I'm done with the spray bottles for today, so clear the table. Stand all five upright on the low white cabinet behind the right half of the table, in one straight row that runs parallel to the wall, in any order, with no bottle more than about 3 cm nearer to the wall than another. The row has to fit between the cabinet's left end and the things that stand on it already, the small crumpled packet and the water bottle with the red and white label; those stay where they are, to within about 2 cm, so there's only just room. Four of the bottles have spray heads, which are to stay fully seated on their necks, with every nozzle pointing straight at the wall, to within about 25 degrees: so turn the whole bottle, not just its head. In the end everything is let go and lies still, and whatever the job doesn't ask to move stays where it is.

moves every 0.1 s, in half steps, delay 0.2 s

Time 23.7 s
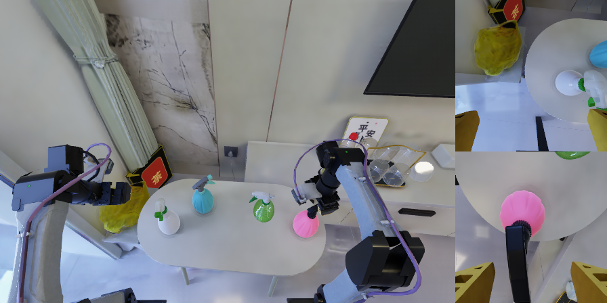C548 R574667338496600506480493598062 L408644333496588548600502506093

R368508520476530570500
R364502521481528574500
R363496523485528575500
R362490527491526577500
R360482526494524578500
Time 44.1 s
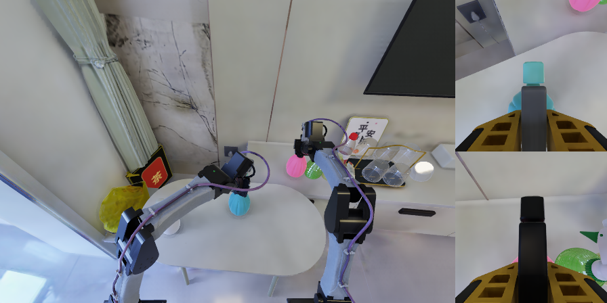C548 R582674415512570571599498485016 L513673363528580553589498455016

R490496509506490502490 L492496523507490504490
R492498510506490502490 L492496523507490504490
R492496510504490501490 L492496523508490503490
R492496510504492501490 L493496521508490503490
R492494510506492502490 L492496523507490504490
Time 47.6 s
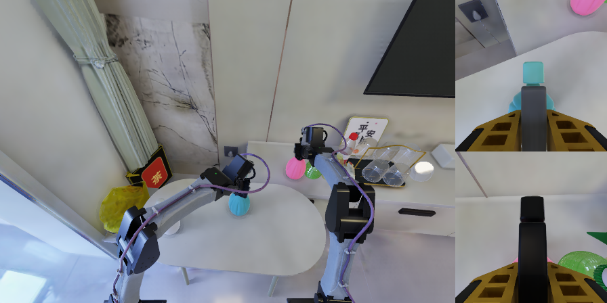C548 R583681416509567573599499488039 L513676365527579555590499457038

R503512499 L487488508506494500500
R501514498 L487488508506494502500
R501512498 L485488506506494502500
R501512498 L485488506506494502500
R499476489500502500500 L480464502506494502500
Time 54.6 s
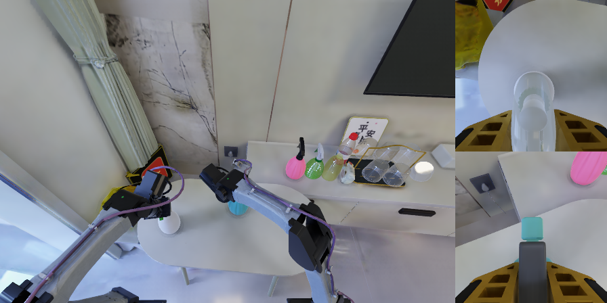C548 R511675366532569565589501454016 L438673338490588546599503515028

R590418582503478499490 L527422482508548496490
R608432598503472499490 L534442474505560498490
R603458613503464497490 L540460469503568499490
R588490621499458496490 L543468468501572498490
R575486627503454497490 L546474471499574497490
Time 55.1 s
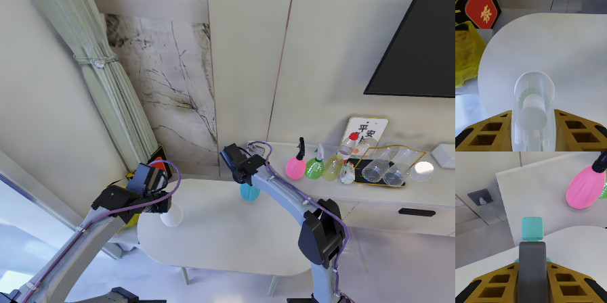C548 R532668385529569566592498460016 L443664338505587550599502487028

R567472633509452499490 L550478473499574497490
R565478638510452501490 L553482476498576495490
R565476643512452502490 L554490478496576494490
R552508609508460501490 L554492478496576494490
R535542576504468499490 L555492476496576494490
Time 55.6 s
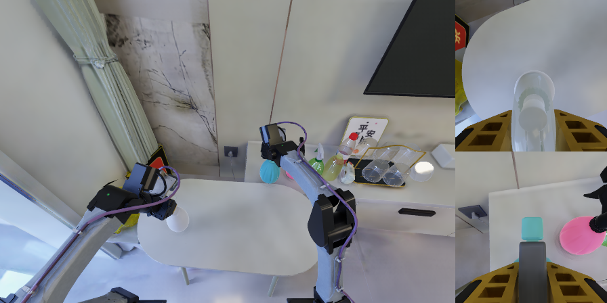C548 R554669410518569570597498477016 L451664335524588541585502447028

R503538539504476501490 L557486471498578493490
R479522524506478502490 L555482468499578491490
R474506514507484504490 L558482465499580491490
R479496512508488503490 L562484460496582492490
R480496508505490504490 L561484457496580492490
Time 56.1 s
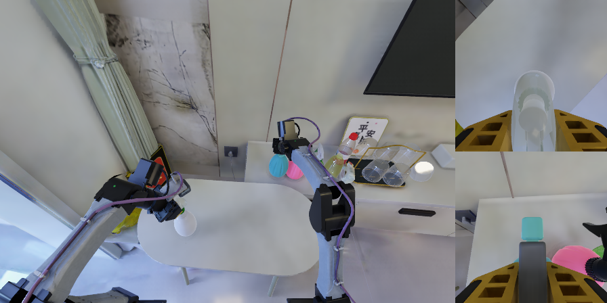C548 R559675416513570571599497484016 L458665333537589528558501419028

R483498507505490504490 L560484455497580490490
R483498507505492504490 L559500451497570490490
R483498507505492504490 L559518451499560489490
R484498505503492503490 L547520457497540490490
R484498505503492503490 L533524467494524492490
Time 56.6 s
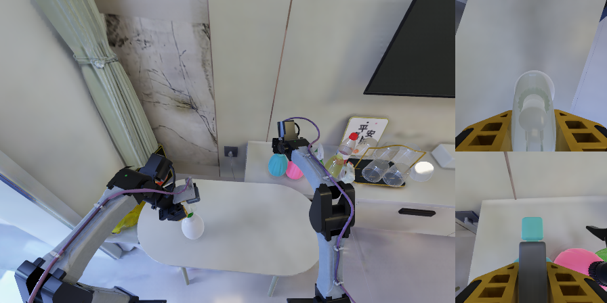C548 R559674417513569571599497485016 L467667329545588511519502402028

R484498505503492503490 L524508481497512490490
R484498505503492503490 L522500486499508491490
R484498505503492503490 L522494486499508491490
R485498506503494503490 L522492486497508490490
R488498504504496501490 L520492484497508490490
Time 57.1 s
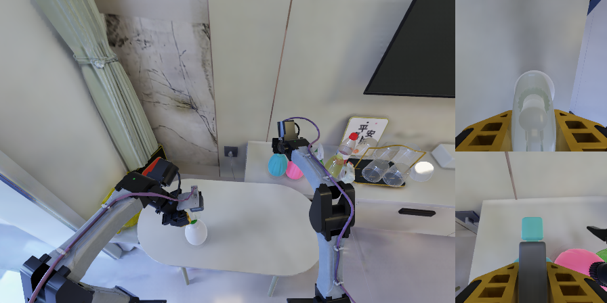C548 R558674417511569572599498487016 L469670328546589508514502401028

R493500502 L518492483497508490490
R494502500 L518492483497508490490
R494500500 L518492483497508490490
R494498500 L518492483495508490490
R494496500 L518492483494508492490
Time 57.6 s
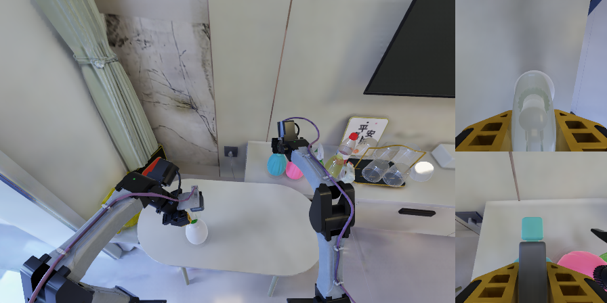C548 R558675417510568572599498487016 L469670328546588509514503401028

R494496500 L516494484496506492490
R494498500 L513494486496504494490
R494498500 L513494486496504494490
R494498500 L513494486496504494490
R494498500 L513494486496504494490
R494498500 L513494486496504494490
R494498500 L510494489496504494490
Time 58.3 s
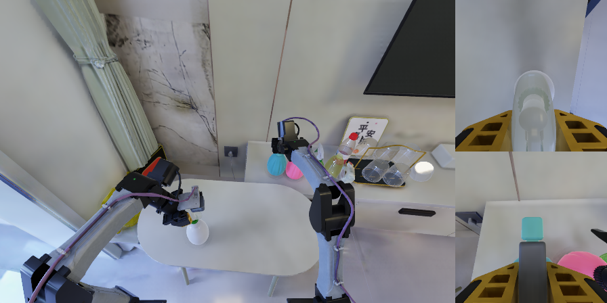C548 R558674417510568573599498488016 L470669327547588508513502401028

R496498499 L505496491
L502496494
L499498496
L499498496
L499498497
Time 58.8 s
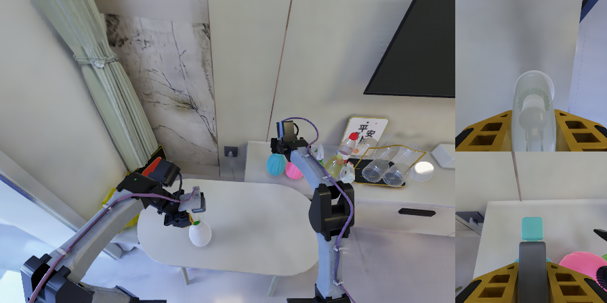C548 R557675417510568573599498488016 L471669326550587506511500401028

L499498497
R500496500 L499498497
R502496501 L499498496
R500506500 L498504495500500500490
R500518500 L498510495503500499490
R502530501 L498518495
R501534503 L498518499
R501522504 L501508504508500496490
R500514506502500501490 L502500505510500497490
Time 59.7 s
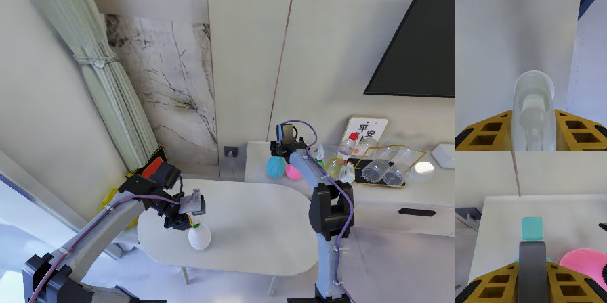C548 R557680417510569571599498488016 L471673325549587504511498401028

R502514501497500501537 L502494505508500496535
R501514498496500501537 L502490505508500496535
R503514499496500501527 L501492504507500498528
R503514499 L499492502505500498500
R503514499 L499492502
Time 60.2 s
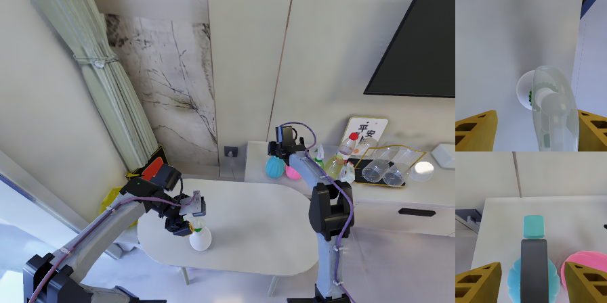C548 R557680418509567573599499489052 L471674325550587505511499401061

R503512499 L500494500
R503514499 L497494501
R504476489500500500500 L497472497
R508438477502500501500 L494452492
R498396455504496501500 L484412486504494499500
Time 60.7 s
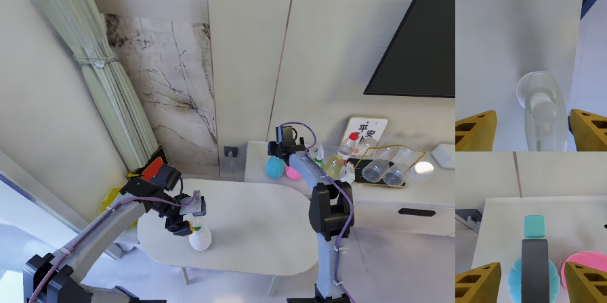C548 R557680418509567573599499489052 L471674325550587505511499401061

R489356433504492501500 L473378480504490499500
R454356400508474501524 L438394477500470500500
R418380375512456502524 L405432474495452502500
R392428357511442499512 L388468476489436501500
R382458364510434501500 L389480483490430499500
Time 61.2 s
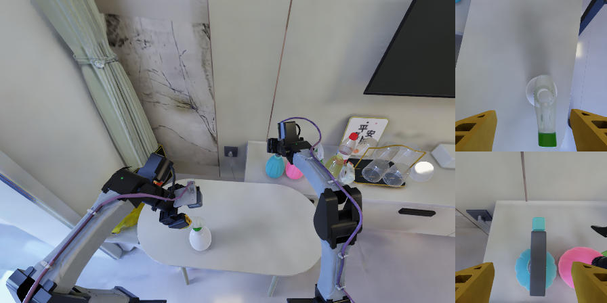C548 R552665406502566575600500498075 L467656325553584516519506402061

R380466376514432503500 L396488488491430497500
R382460381515432505500 L397490492493428496500
R381448379519432506500 L408492496492436497500
R381440377520430509500 L421496496492442497500
R383444373520430511500 L446502498492460499500
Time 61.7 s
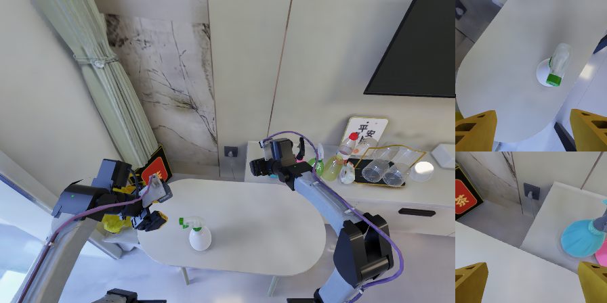C548 R525664376466564569590500544076 L446649324546580538560503420061

R383450371517430512500 L461508497491470501500
R384454369515432512500 L474510495490480503500
R385456368513432511500 L479510495492486504500
R387456366513432513500 L479510495494488504500
R390456365510432514500 L481510494494488506500
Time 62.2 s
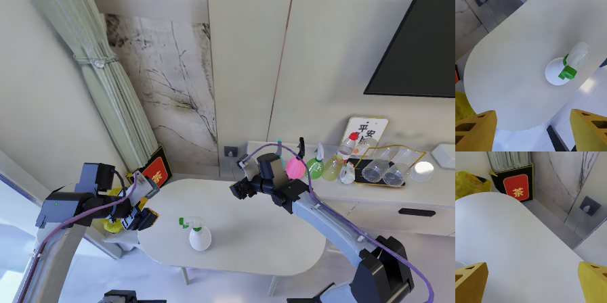C548 R501660350436558550562500579076 L442649325544580542568501427061

R387462368508432513500 L481510494494490506500
R383466373506432513500 L483510494494490506500
R398470389504440512500 L481510494494490506500
R412476406502448511500 L483510494494490506500
R444476443501464509500 L483510494494490506500
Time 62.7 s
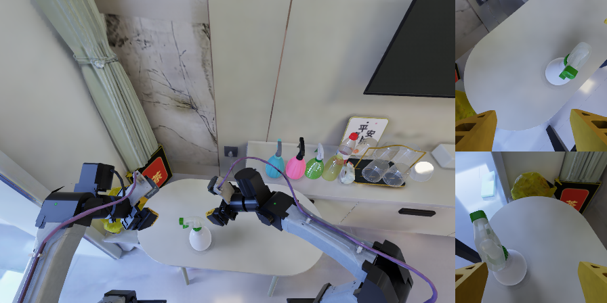C548 R479659324418554519524501597076 L442649325544580542569500427061

R467474467502478507500 L483508494494490506500
R483468488504488508500 L481510494494490506500
R491470495502492507500 L481508494494490506500
R491474495502494507500 L483510494494490506500
R492474497502496507500 L483508494496490507500
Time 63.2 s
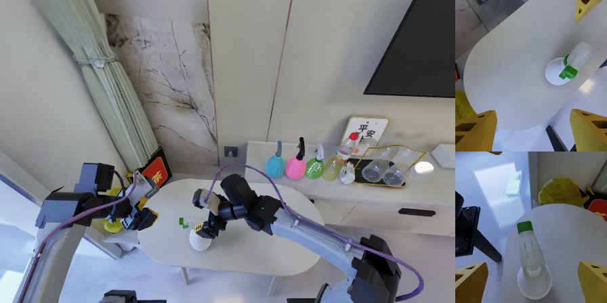C548 R474659319416553510513502599076 L442649325544580541569500427061

R492474499502496505500 L483508494496490505500
R492476497501496504500 L480508495496490507500
R492476497501496504500 L480508495496490507500
R492476497501496504500 L483508494496490507500
R492476497501496504500 L483508494496490507500
R492476497501496504500 L482508496496490507500
R495480496 L480508495496490507500
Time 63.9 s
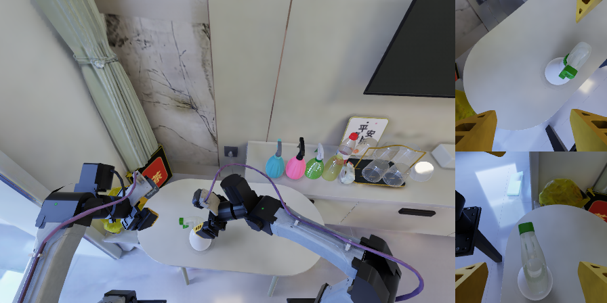C548 R474658319415552509512501599076 L442649325544580541569500428061

R499492497 L480508495496490507500
L480508495496490507500
R501504496 L483508494496490507500
R503504497 L483508494496492507500
R503504499 L482508496496490507500
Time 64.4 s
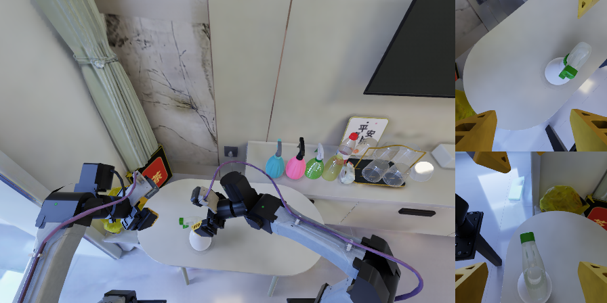C548 R473655319414550509510501599076 L442649325544580541569500428061

R503504499 L480508495496490507500
R503504499 L482508496496490507500
R503504499 L482508496496490507500
R503504499 L483508494496492507500
R503504499 L480508495496490507500
R503504499 L480508495496490507500
R503506499 L482508496496492507500
R503506499 L483508494496492507500
R503504499 L483508494496492507500
R503504499 L483508494496492507500
L482508496496492507500
L483508494496492507500
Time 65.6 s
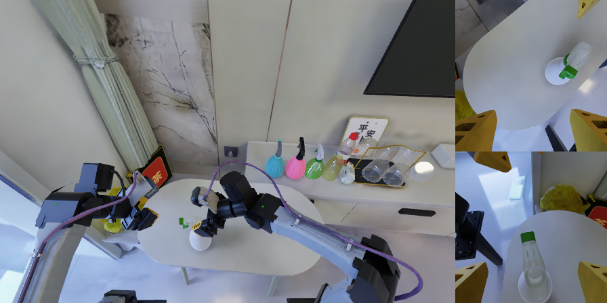C548 R473656319414551508511501599076 L442649325544580541569500428061

L485508495496492505500
L484506497496492505500
L485506495496492505500
R494530492499496497500 L484506497496492505500
R488556485497490497500 L486506497496492505500
R482578490497490497500 L486506497497492503500
R480592497497492497500 L486506497497492503500
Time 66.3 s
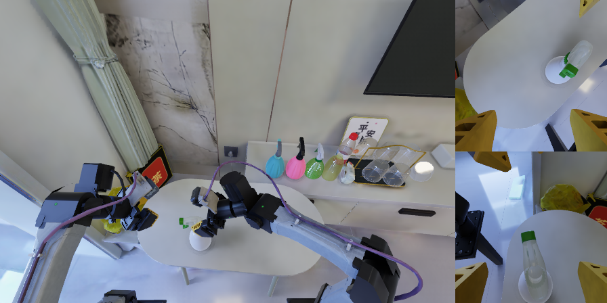C548 R472659318415552506508502600076 L441649325543581541569500428061

R480580504 L486506497497492503500
R480558508504498506500 L487506495497492503500
R483534507506498508500 L487506495497492503500
R485522506506498508500 L489504496499494504500
R490514503506498508460 L489504496499494504500
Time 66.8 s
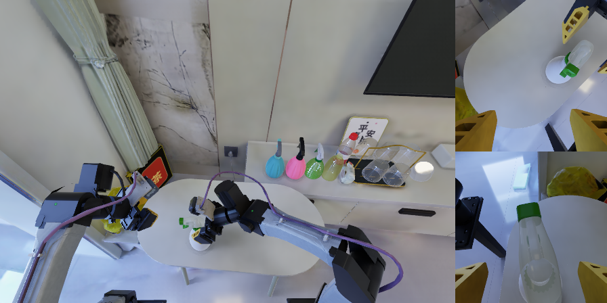C548 R470672318417555503507505600076 L441650324542581541570500429061

R494512498504500506460 L491504497499494504500
R497512497503500503460 L491504497497496503500
R499510497501500503464 L490504499497496503500
R499512497501500503472 L490504499499496504500
R499512497501500503472 L492504499
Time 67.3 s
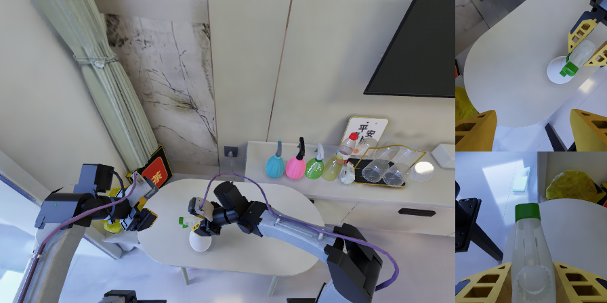C548 R469672319416553503506504600029 L441650324542581541570500429061

R499512497501500503472 L492504499
R504476506504504506490 L492504499
R510440514506508506490 L492504499
R534422550506526506490 L492504499
R556404585506544506490 L492504499
R578408618508562507490 L492502497
R594422640510574508490 L494502498
R596440647508578507490 L496500499
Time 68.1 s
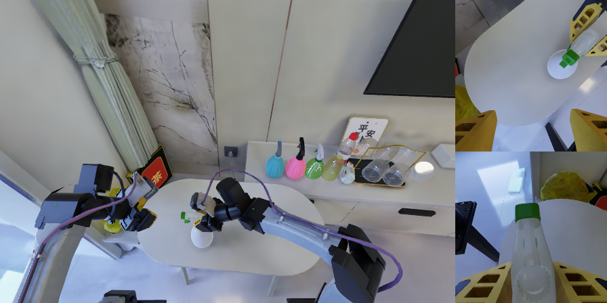C548 R473666327416553513518503598029 L440650324541581541571500429061

R592450650506578506490
R592460652506580506490
R593464654507580504490
R592468656509580505490
R596474658509580505490
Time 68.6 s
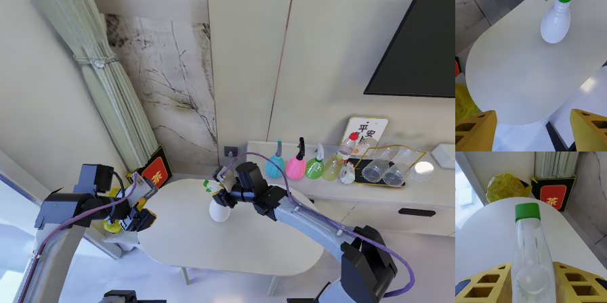C548 R491664355432555549560502580029 L440650324540582542571501430061

R602478653508582503490
R607476651508582503490
R608470649509584503490
R613472644508584503490
R617478641508584501490
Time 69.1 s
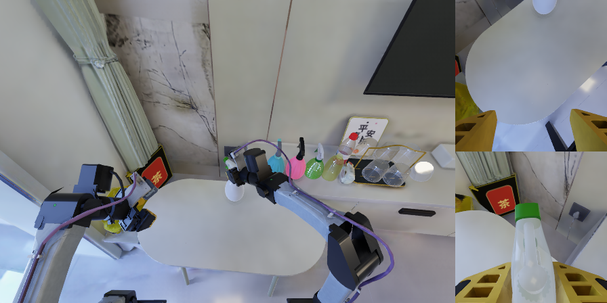C548 R506664382460555573588500548029 L439650324540582541571501430061

R620482636506584500490
R624490631505584498490
R625494628503584497490
R607516600504568499490
R589536573504550499490
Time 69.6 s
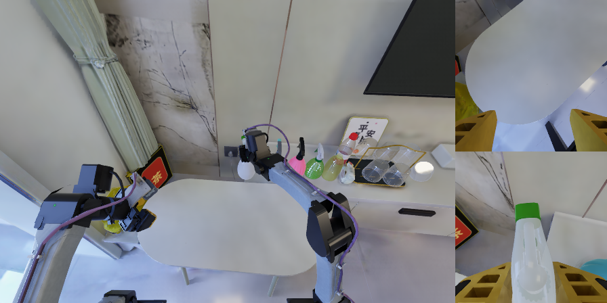C548 R522664410494553585600499507029 L439650324540582541572501430061

R564540535503532499490
R542522521506522500490
R529496514510518501490
R527488513510516501490
R528490512511516499490
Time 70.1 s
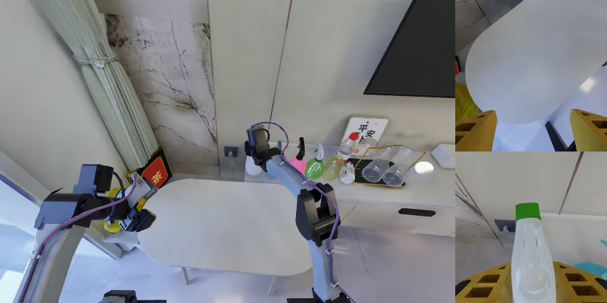C548 R528671416503555583600498497029 L439650324540582541572501430061

R528490512511516499490
R528490512511516499490
R528492510509516499490
R526492509509516499490
R525494508506514500490
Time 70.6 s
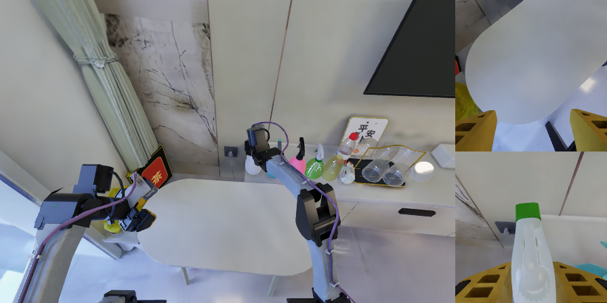C548 R528671416504554584600498496029 L439650324540582541572501430061

R523494508506512500490
R523494508506512500490
R521494507506512500490
R521496505504512499490
R521496505504512499490
R521496505504512499490
R521496505504512499490
R521496505504512499490
R517496506504510499490
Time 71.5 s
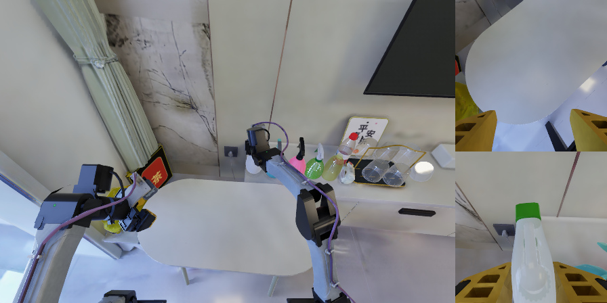C548 R529670417506553585600498494029 L439650324540582541572501430061

R515498505504506501490
R509500503
R508502503
R506498502
R504498501
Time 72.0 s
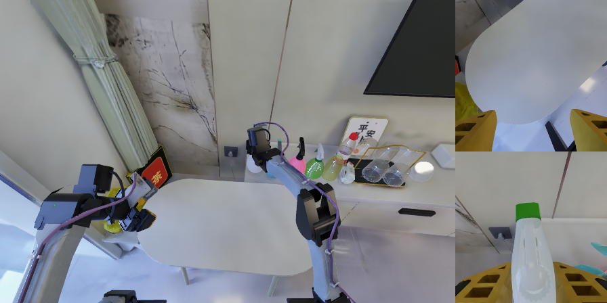C548 R531670417509552585600499491029 L439650324540582541572501430061

R504498501
R504498501
R504498501
R505492498504502501490
R507486492508502503490
R508494490506500502490
R508494490508500503490
R506474494511500504490
R504470493509500503490
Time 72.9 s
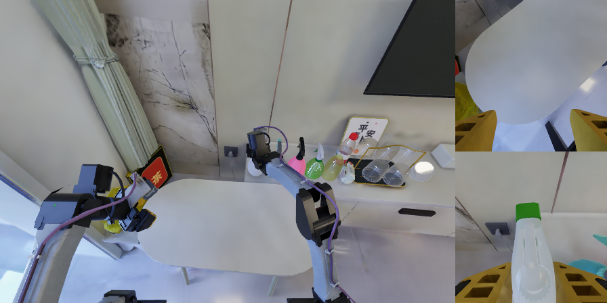C548 R531676416510552585599498490029 L439650324540582541572501430061

R503470491506498502535
R503470491504498501535
R503470491504498501528
R503464492
R503462492
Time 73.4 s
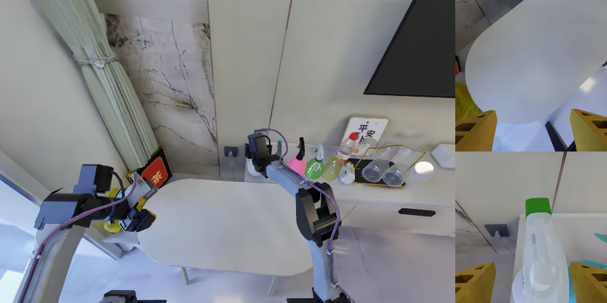C548 R532677416510551586599499489062 L439650324540582541572501430061

R503462492
R505448487
R506434483502498501500
R510402470
R514384458500498500500
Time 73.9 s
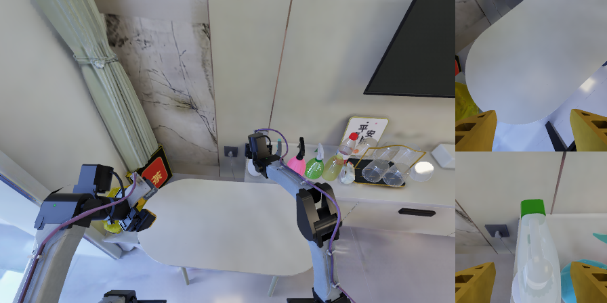C548 R532673416509549587599500489062 L439650324540582541572501430061

R519392426
R522406398496498499500
R527440389
R531476398492500497500
R516520429487500495500
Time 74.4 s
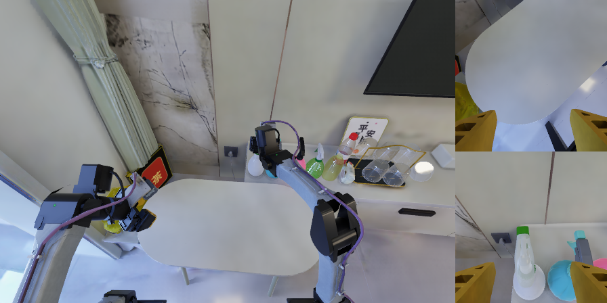C548 R538652401509545589599502489062 L439650324540582541572501430061

R505548455483498494500
R495542477485498495500
R491530482489498496500
R490514486492498497500
R490512486492498497500
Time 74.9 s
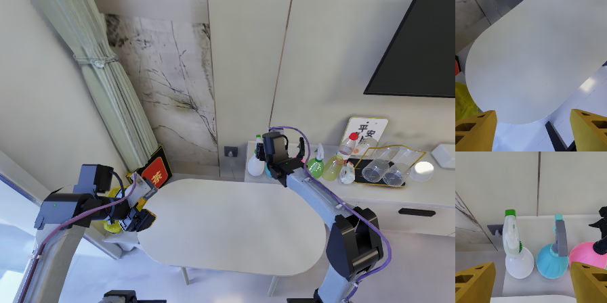C548 R541655396510548587599500488062 L439650324540582541572501430061

R490514486492498497500
R490514486492498497500
R490514486492498497500
R490512486492498497500
R490512486492498497500
R494512487492498497500
R498512489492498497500
R498510489492498497500
R497510490492498497500
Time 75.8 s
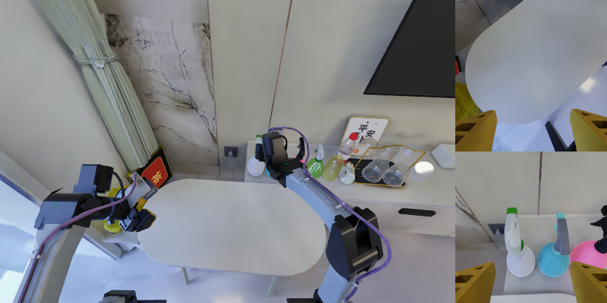C548 R540655395510549587599500489062 L439650324540582541572501430061

R497510490494498498500
R497510490494498498500
R497508490494498498500
R497508490494498498500
R497506490
R497506490
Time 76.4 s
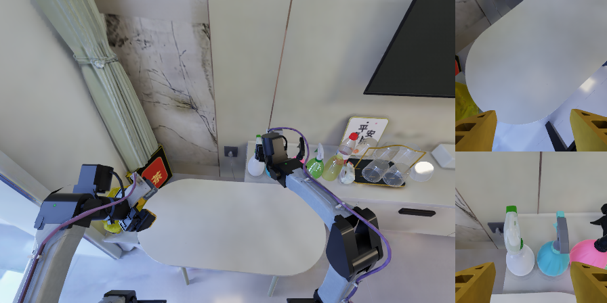C548 R540656395510550586599500489062 L439650324540582541572501430061

R497506490
R497506490
R497506490
R496506492
R496502494
R495500496
R497498497
R497496497
R496496499
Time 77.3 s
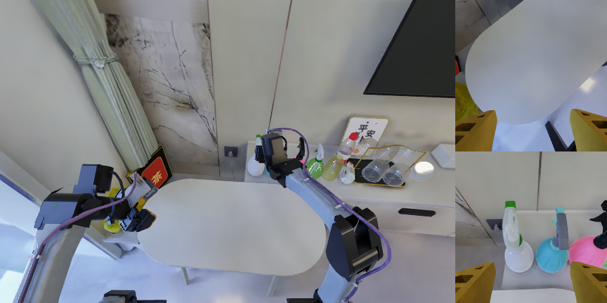C548 R540657394510551585599499489062 L439650324540582541572501430061

R496496499
R496496499
R496496499
R496496499
R496496499
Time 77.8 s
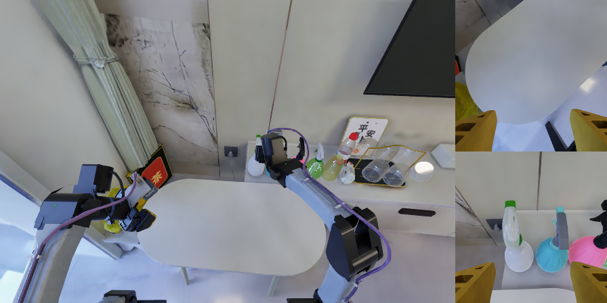C548 R540657394510552585599499489062 L439650324540582541572501430061

R496496499
R498494499
R500494500
R500494500
R500494500
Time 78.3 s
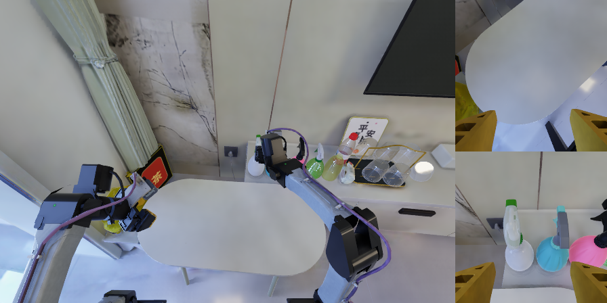C548 R540657394510552585599498489062 L439650324540582542572501430061

done
